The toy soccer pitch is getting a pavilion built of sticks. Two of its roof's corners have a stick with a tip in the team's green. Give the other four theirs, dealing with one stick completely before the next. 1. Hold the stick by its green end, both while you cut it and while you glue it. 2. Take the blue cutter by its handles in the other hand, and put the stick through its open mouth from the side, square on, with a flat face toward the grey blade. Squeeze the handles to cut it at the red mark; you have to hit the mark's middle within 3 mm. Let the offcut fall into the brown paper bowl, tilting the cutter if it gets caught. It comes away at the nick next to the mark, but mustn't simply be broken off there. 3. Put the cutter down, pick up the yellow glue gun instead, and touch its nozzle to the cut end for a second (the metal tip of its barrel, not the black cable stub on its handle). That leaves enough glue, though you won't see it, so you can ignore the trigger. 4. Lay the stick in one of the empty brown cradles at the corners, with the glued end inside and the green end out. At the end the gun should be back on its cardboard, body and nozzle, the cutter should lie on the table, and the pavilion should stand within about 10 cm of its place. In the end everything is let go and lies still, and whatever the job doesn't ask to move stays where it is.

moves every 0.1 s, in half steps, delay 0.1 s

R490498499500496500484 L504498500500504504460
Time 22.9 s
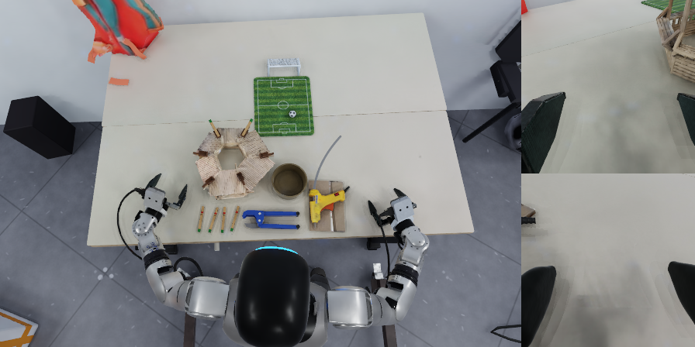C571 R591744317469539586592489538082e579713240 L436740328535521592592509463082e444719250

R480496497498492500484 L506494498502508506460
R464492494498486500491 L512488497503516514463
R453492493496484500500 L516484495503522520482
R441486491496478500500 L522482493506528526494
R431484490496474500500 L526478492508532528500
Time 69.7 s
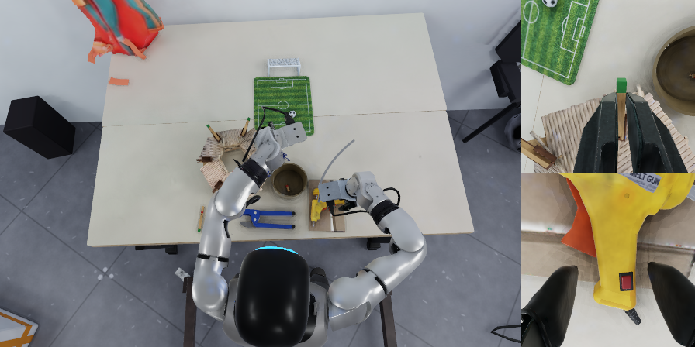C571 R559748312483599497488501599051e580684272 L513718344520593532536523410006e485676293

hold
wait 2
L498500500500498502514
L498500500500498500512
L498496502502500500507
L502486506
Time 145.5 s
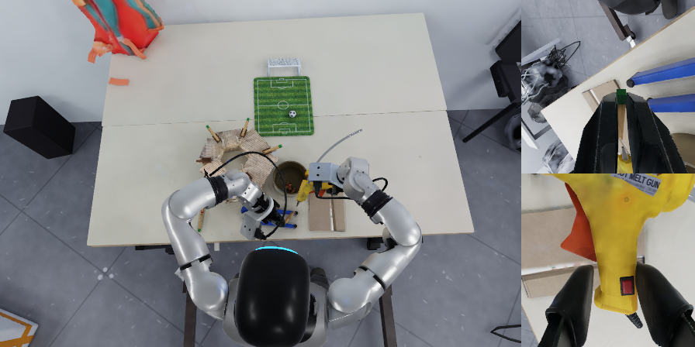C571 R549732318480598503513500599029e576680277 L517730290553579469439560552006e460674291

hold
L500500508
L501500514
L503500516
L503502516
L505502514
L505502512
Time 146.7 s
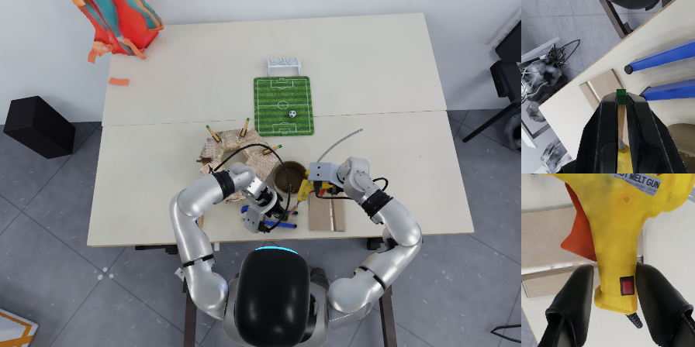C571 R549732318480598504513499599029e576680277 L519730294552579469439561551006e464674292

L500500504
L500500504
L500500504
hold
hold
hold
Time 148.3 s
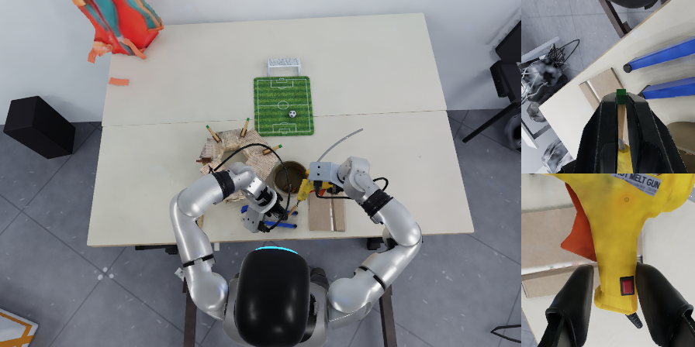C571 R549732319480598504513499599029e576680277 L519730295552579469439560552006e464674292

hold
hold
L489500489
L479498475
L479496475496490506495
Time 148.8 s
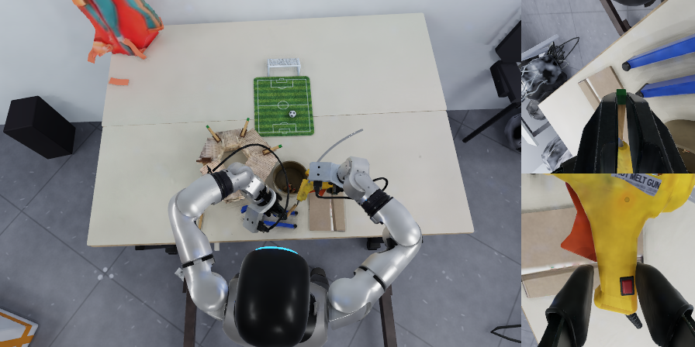C571 R549732318480598503513500599029e576680277 L518730296554579472438560551006e462674292

L489494477491484513495
R518508493502492498490 L492488492489472517495
R533516484502486498490 L486486501487468521495
R545532475500476496490 L480482505485464521495
R549542473500468496490 L478478507485462521495
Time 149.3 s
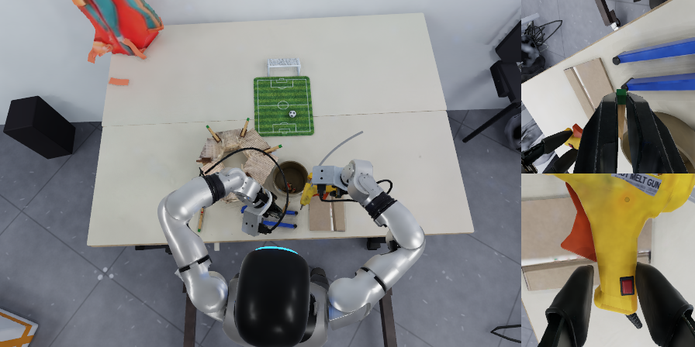C571 R552734316480598501508500600029e578680275 L515727296550584480425554538006e458670289

R537546478498468494490 L477476509485462521495
R529544486500472494490 L477476511485462521495
R516538495500482496490 L477476513485462521495
R510536497500492498490 L475474515485462521495
R506530500 L473474518485462519495e495486490
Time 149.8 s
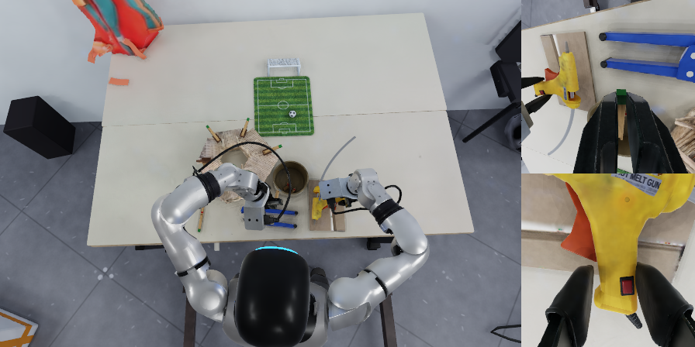C571 R558743312482598496487502599029e581683272 L510720301541590489410542510006e458663286

R506524500 L471474522487462519495e494488492
R506518500 L473472524489462519495
R504516498 L477470523491462519495
R506512498 L475478523489462519495
R504508498 L473484524489464519495
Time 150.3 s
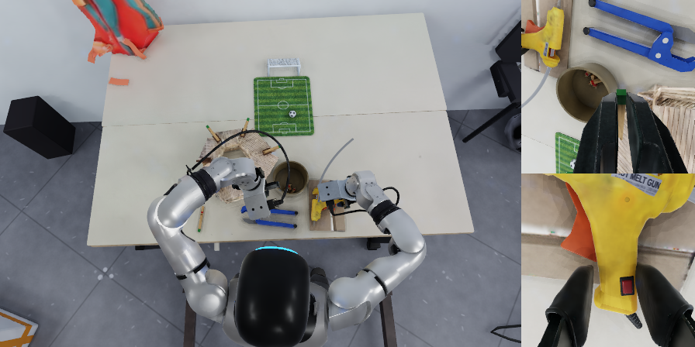C571 R558747312483598496487502599029e580685272 L505714307531595495406530483006e457659284

R504504500 L483490515491476513495
R504504498 L485492513493478512495
R504504498 L485494513493478512495
R504504498 L485494515495478512495
R504502500 L488496509496484508495
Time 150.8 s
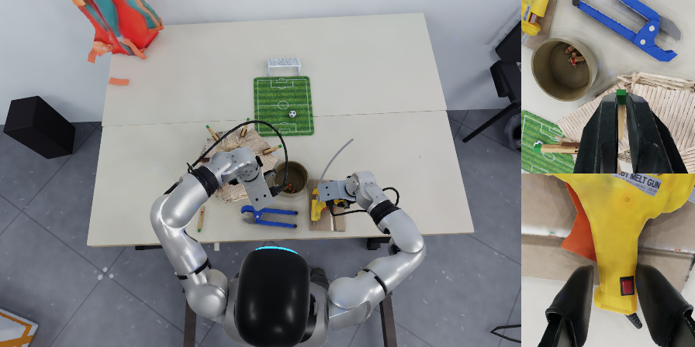C571 R558747312483598496487502599029e580685272 L500712312520598496410517459006e459657284

R504502500 L490498507496486508495
L490500509494484508495
L489500511495482510495
L490498509496486506495
R500500500500500500524 L492500504496488508495
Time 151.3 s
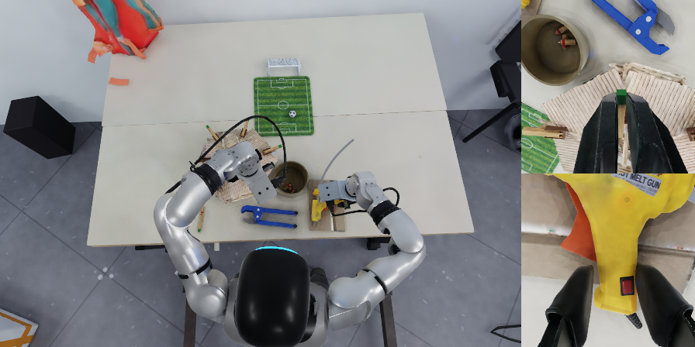C571 R559748312483598496487502599029e580686272 L498711315514599496415510448006e461657285

R500500500500500500524 L492500506496488508495
R500500500500500500516 L494502504496492506495
hold
hold
hold
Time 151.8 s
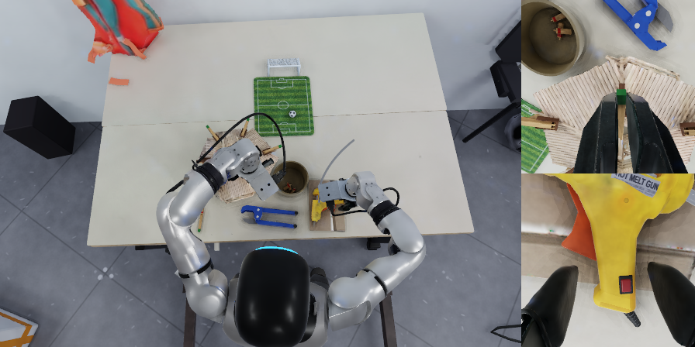C571 R559748312483598496487502599051e580686272 L497711316511599496419507442006e463657285

L500502496
hold
hold
hold
hold
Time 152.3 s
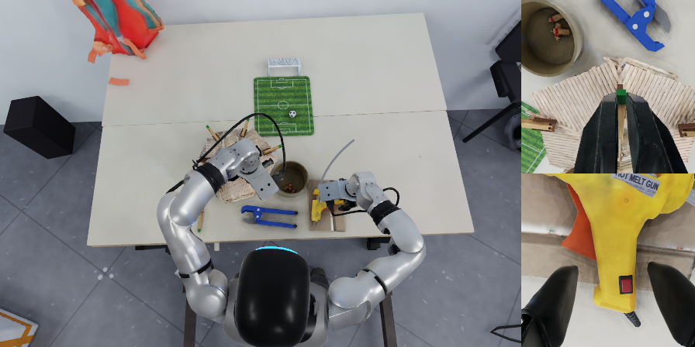C571 R559748312483598496487502599051e580686272 L497711316511599495419506442006e463657285

L504508496
L508514494500500498495
L508514492
L504516494
L502518494
L502518496
L500518496
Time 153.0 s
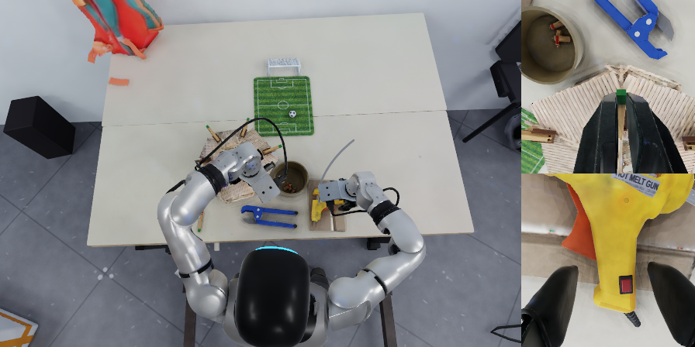C571 R559748312483598496487502599051e580686272 L498714315512599494419507442006e463657285

L500518496
L498514496
L496510500
L494508504
L494506504
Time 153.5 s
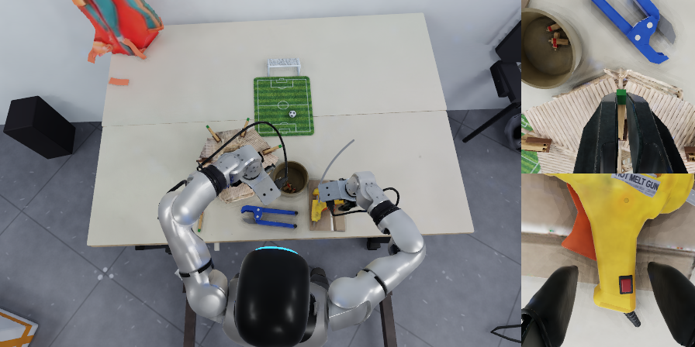C571 R559748312483598496487502599051e580686272 L499716314512599494419507441006e463657286

L496502504
hold
hold
hold
hold
hold
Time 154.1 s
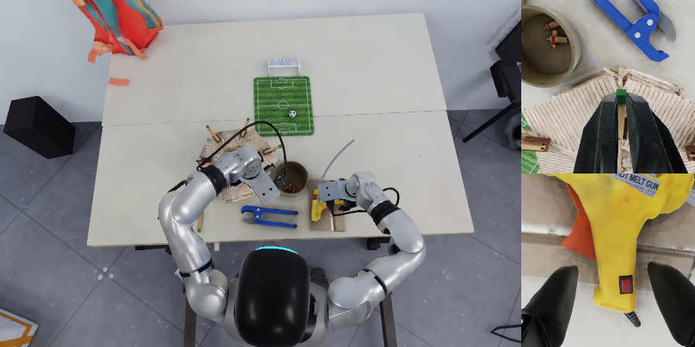C571 R559748312483598496487502599051e580686272 L498717314512599494419506441006e463658286

hold
hold
L500500500500500498514
L500500500502500498512
L500500500502500500508
hold
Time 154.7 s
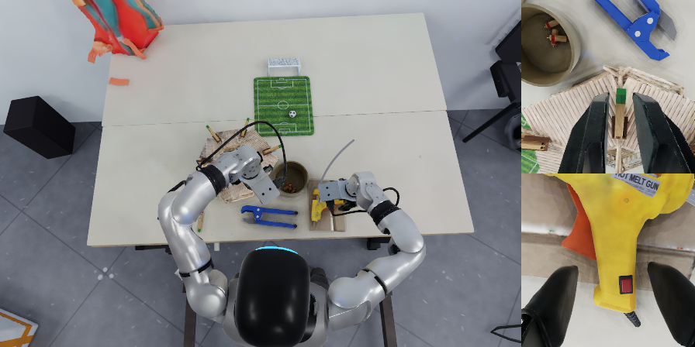C571 R559748312483598496487502599051e580686272 L498717314512599495419507442017e463658286

hold
hold
R500488500 L498482500
R500478500 L496466502
R500466500500500500515 L494466498502508492513
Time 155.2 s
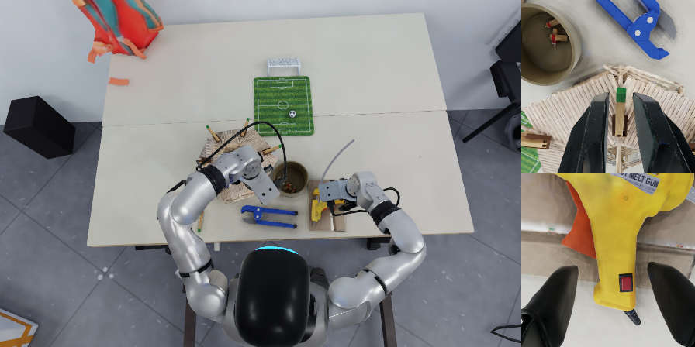C571 R559747312483599496488502599051e580685272 L497716315511599496419506442017e462658285

R496458502500500502515 L496472494501516482513
R484460499501504512507 L489482485503528476507
R474462496501506520500 L485490479507536476500
R453466491502508528500 L478504471507540476500
R439470486500508532500 L474514463505542478500
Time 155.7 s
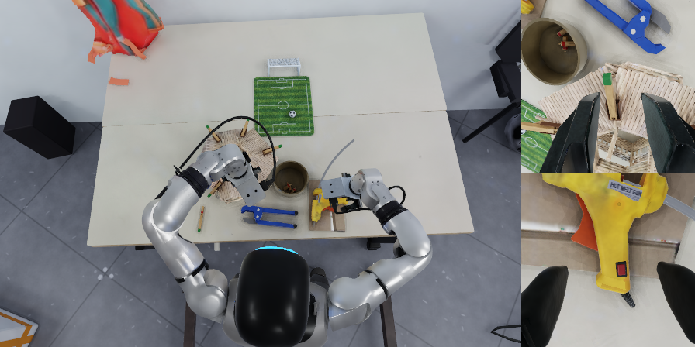C571 R557739311477597497490500599065e582682270 L494711313524597496413520454030e454658282

R425476480500508534500 L465524456505542480500
R419480481500508534500 L459528452505544482500
R419486481500508532500 L453536449505544488500
R421488481500506530500 L451538449506542492500
R433490484499504524500 L459534456506536496500
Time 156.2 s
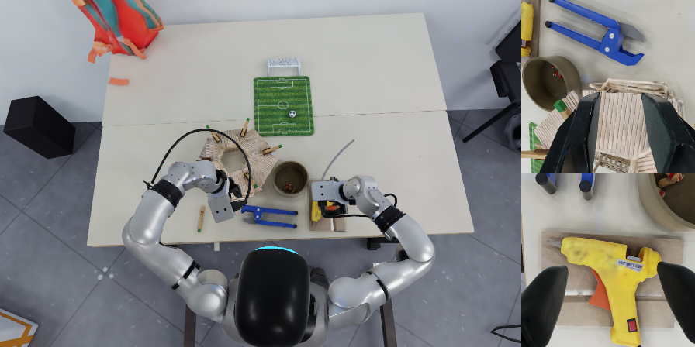C571 R542736307456590499496499600065e583682269 L483717305536593493408534480030e443664276

R437492484499504522500 L458536460506532502500
R437494484497506522500 L452540465506530506500
R435494482497504522500 L444546465508528508500
R433494484497506524500 L442548467511524513500e472528468
R433496482499506524500 L440550471515520517500
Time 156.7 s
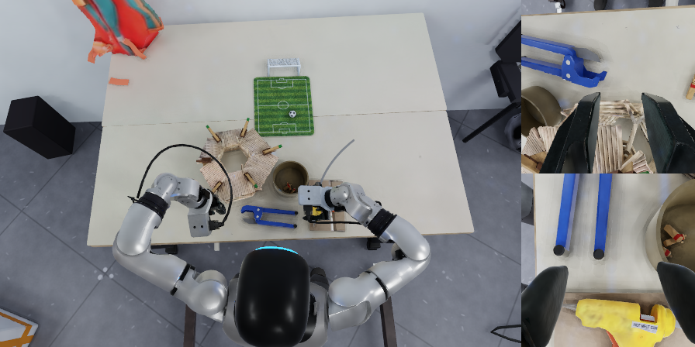C571 R530735304443582501499499600065e582685269 L473724298534594491406534499030e438669271

R437496482499506522500 L449544477517518519500
R441496483499504522500 L457536482521512521500
R447496485499504522500 L465532482519506521500
R453498487499504520500 L471528482515504517500
R461494490499504516500 L479522485511504513500
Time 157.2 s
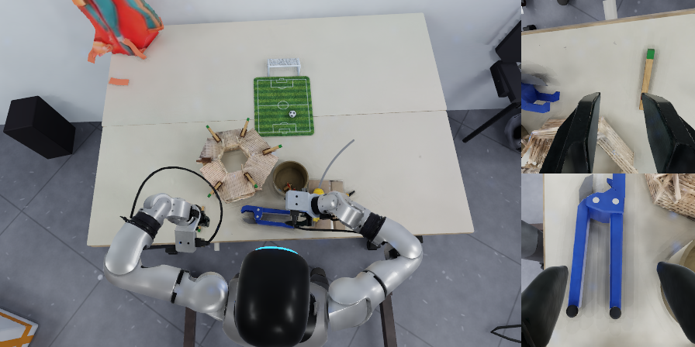C571 R517736301431572503504500600065e581691270 L461734292519598500402519510030e432673262

R467496490499502514500 L483518485509502514500
R473498490499502512500e494526494 L489516485507500512500
R475498491499502512500e496526494 L489516485507498512500
R478496495503502512500 L491514484507498512500
R482496497502502508500 L493512486505500510500
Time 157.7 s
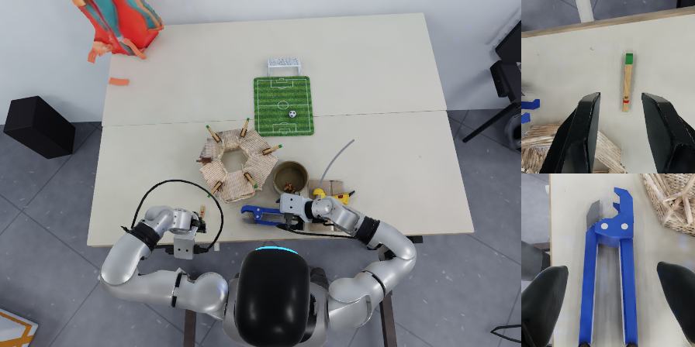C571 R511737299424565505508502600065e579696269 L457737291508599511401507512030e431673257

R482498495501502510500 L495512486504500508500
R480500493501502514500 L493514484507498510500
R484498495501502512500 L495512484504498508500
R490496499502500506500 L499508488
R494494498 L499506490
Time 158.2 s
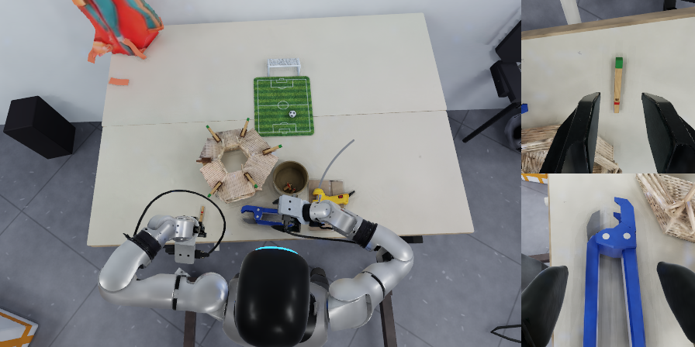C571 R508738299421560507511502599065e579699268 L455738290502598518401500510030e430674253

R494496496 L499506488
R494494496 L501506488
R494496496 L501506488
R494496496 L502504492
R496496498 L502504496
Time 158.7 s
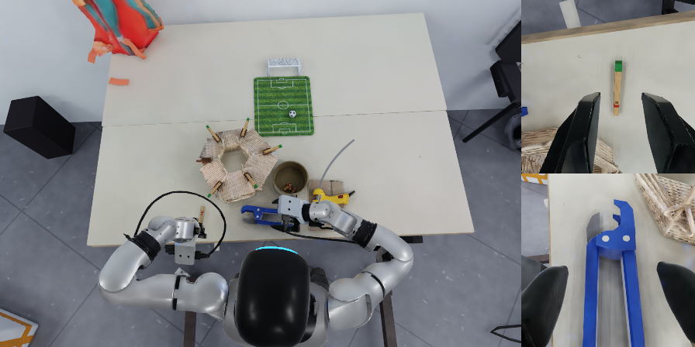C571 R508737299420560507510502599065e579699268 L455738289502598517401500510030e430674253

L500502496
hold
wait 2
R494518502 L500518504500500500491
R490532503 L500532506498500500491
R492538504 L500534508500500500495
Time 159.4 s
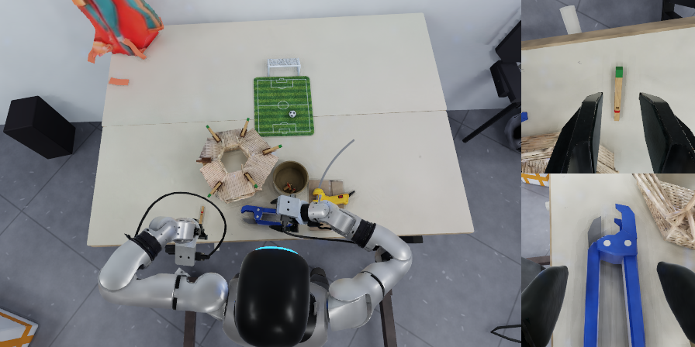C571 R507737299420559507510501600065e578700268 L455740289501599516401500511026e430674254

R496538502 L497528510
R496532500 L497524510
R498530498 L496522508
R498526498 L496518508
R498522496 L496516506
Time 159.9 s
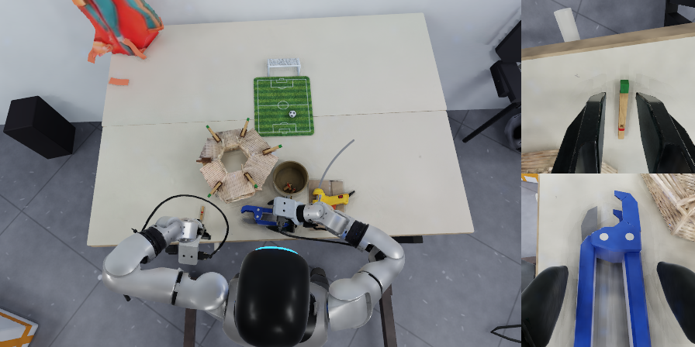C571 R504744300420559507510501600065e575704269 L456747290502599515401500512022e431675259

R498522496 L496514506
R498522496 L496514506
R498522498 L496514506
R500516496 L496508506
R502510496 L496504504
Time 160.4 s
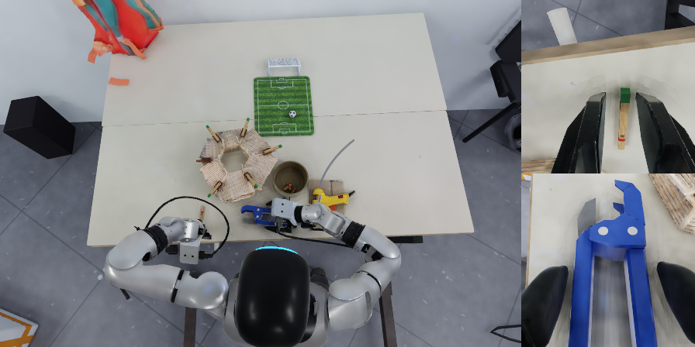C571 R504747300420559508510501599065e574705269 L456750290502599515401500512022e432675261

R502506494496500500478 L496500502500498500479
R502506494496500500478 L498500502500498500479
R502506496498500500488 L498500502500498500492
R502506496 L498500502500498502495
R502506496 L498500502500500502495
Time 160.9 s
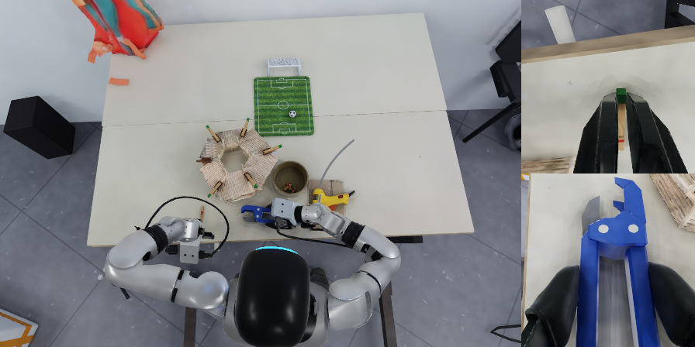C571 R504748300420559508510501599046e574706269 L456750291502599515401500511006e432675262

R502504496 L498500502500500500495
R502504496
R502504496
R502504498
R502504496
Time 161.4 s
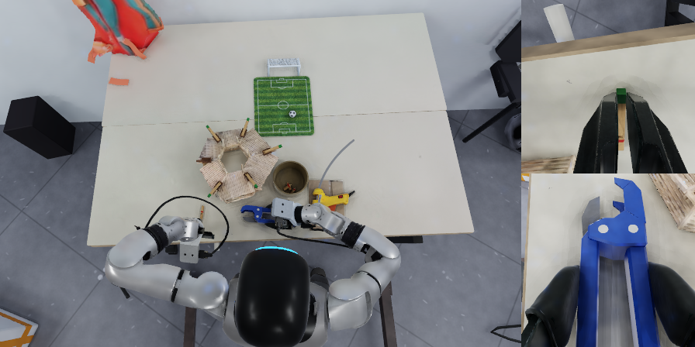C571 R504748300419559508510501599046e574706269 L456750291502599516401500511006e432675262

R502504498
R502504498
R502504498
R502504498
R502502498
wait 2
R502492498 L502484498
R500482498 L502466498500498498495
R500468500 L510458497493492484495
R496454504 L518460495486488471495
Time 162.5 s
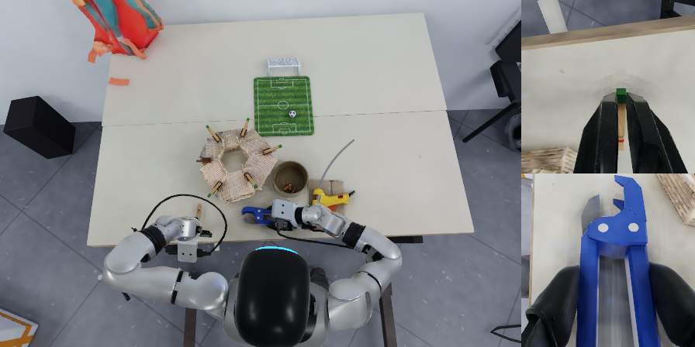C571 R504748298421561507510503599046e575705268 L454747291501599516400500509006e431675259

R504436506506498508500 L518462495484484461495
R508422506509496512500 L520460495484482459495
R529420512509496512500 L524458497484482459495
R541422516509498512500 L528456496486482459495
R525438519511498511500 L522468499490488471495
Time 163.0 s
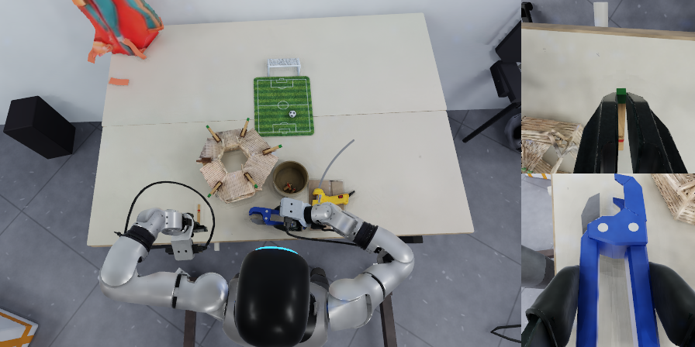C571 R510741297422562505510505599046e579700267 L457740290523597507403523496006e431674255

R525444523509498514500 L522468499492488470495
R538446532509500512500 L526462500490486467495
R536454534511502509500 L522468503492488472495
R533456544511504509500 L524464503492488468495
R537456556511504509500 L528460502492486464495
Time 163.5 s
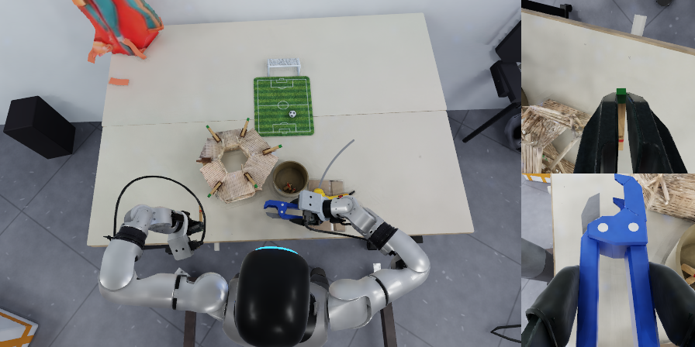C571 R521733300420560505511505599046e584693263 L460733288544590502412543481006e430674254

R533462552510506507500 L524466503494488470495
R530462562512506507500 L526464502494486470495
R530464572512508507500 L530458502492484466495
R524466567514508505500 L526466502494488472495
R524476569514508503500 L528464502494486468495
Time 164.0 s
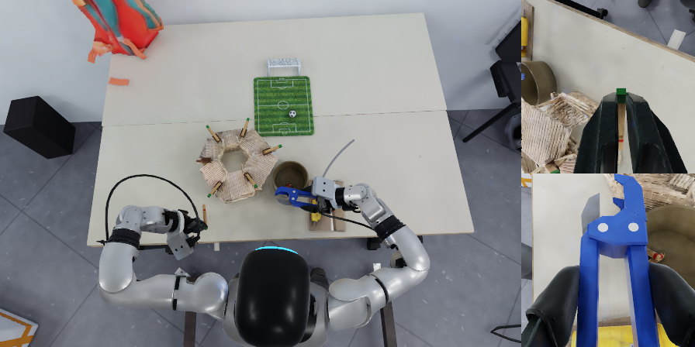C571 R529731310419558509515506599046e584692265 L465726288561579503425559470006e430674253

R525480577514508501500 L532460502492482464495
R527488583514510501500 L538450506489478457495
R528496574512510499500 L543448512489478457495
R522500561512508497500 L543448518491476456495
R517498551512506497500 L545448521491476456495
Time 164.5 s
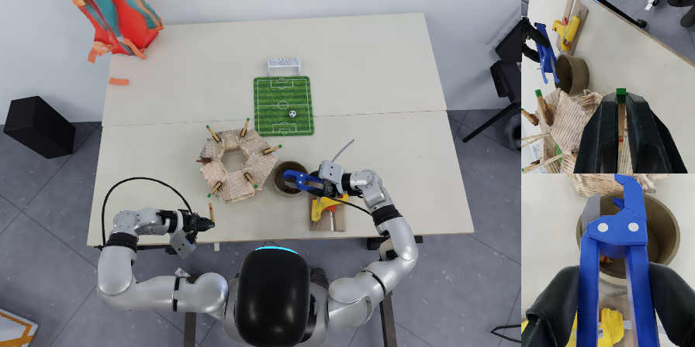C571 R535733322421559515522505598046e579694270 L471718289579561508448573456006e430674251

R508488536512504499500 L550450525491474456495
R502480526512502501500 L552450531491474456495
R495474520512500503500 L552454535492472458495
R495472518512498503500 L550456539490470459495
R493472518512498503500 L550460541488468461495
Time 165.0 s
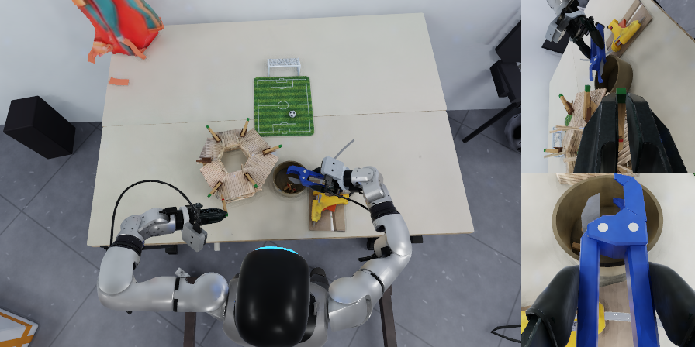C571 R537736325423561517524504597046e577695272 L481709295590537522480580444006e430674251

R493472518512498503500 L551462543488468461495
R495478514510500503500 L553466545488468463495
R497486510506500502500 L553468545486468465495
R496490504 L553474547484466465495
R498494502 L553478547482466467495
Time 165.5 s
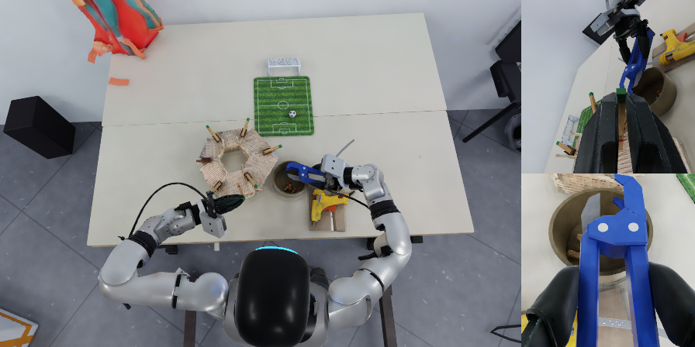C571 R536733327422559518523500597046e577695273 L492702304590516541516576437006e431674256

L553484547482466467495
L551488547480464469495
L551494547480464469495e522526563
L551496547480464471495e528532564
L551486549484464471495
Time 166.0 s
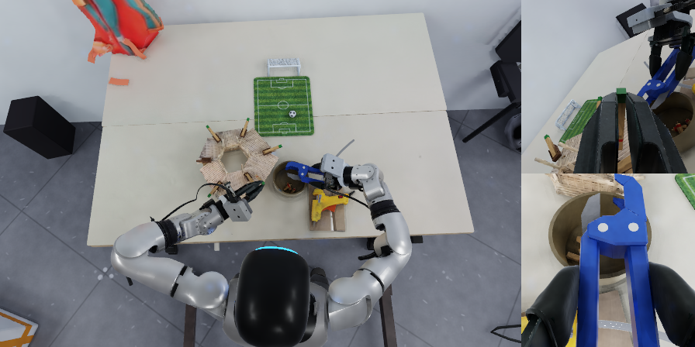C571 R536732327422559519523500597046e577695273 L504703314579505561547558433006e435677269

L551478551488464473495
L545494545483464475495
L541500546481462475495
L535502544481460477495
L531500542481462477495
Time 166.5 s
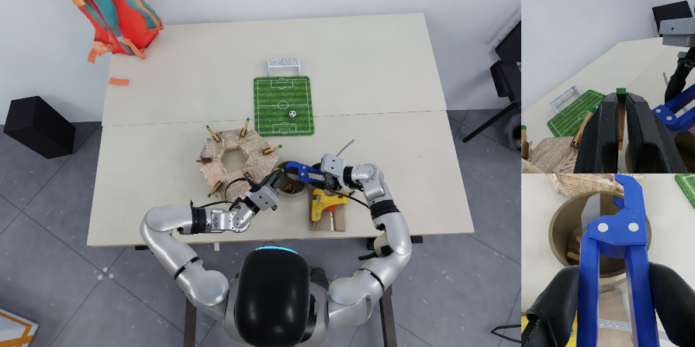C571 R536732327422559519523500597046e577695273 L516704323562502578572537442006e446684284

L516494531489474485495
L514492525489474485495
L515492523489474485495
L521494517487478485495
L511492519489476487495
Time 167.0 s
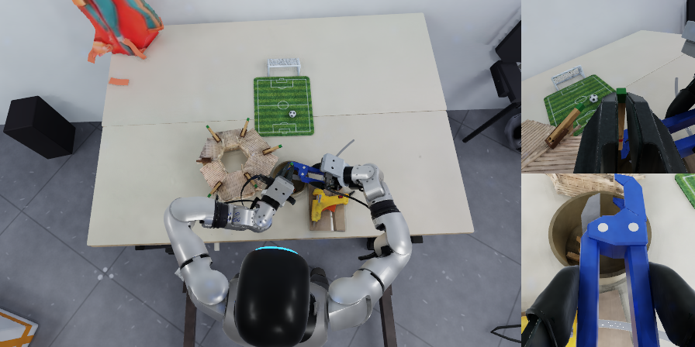C571 R536732327422559519523500597046e577695273 L522706328546507589586522454006e457689290

L511492515489478487495
L511492515489480487495
L507490514493484486495
L507490512491482486495e524518503
L509490510489480485495
